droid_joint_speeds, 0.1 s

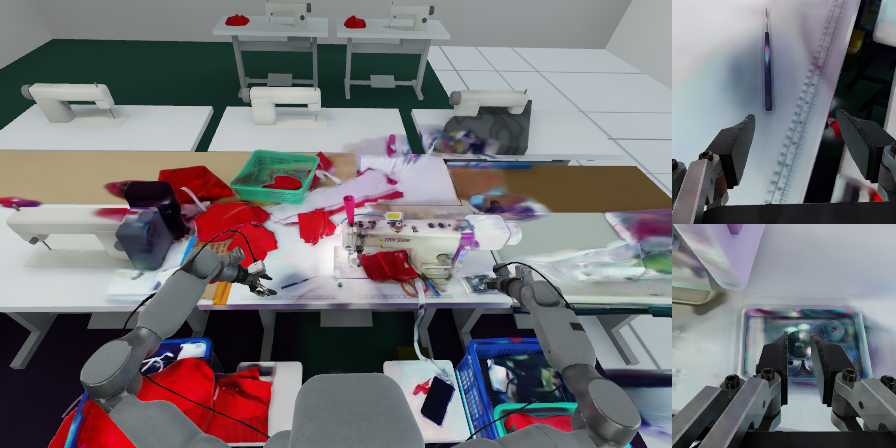R joints 16 17 -59 62 77 -32 -23, 652 -574 56, 66 9 -74, 14 -99 0, 19. L joints -21 -36 58 -70 -45 23 60, 614 225 76, 23 -57 -79, -93 -37 0, 60. Camera -61 33 1108, 69 -3 -72, -2 -100 2

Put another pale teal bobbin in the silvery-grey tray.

[-0.12, 0.27, -0.04, -0.36, 0.01, 0.18, -0.09, 0.87, 0.00, 0.00, 0.00, 0.00, 0.00, 0.00, 0.00, 0.40]
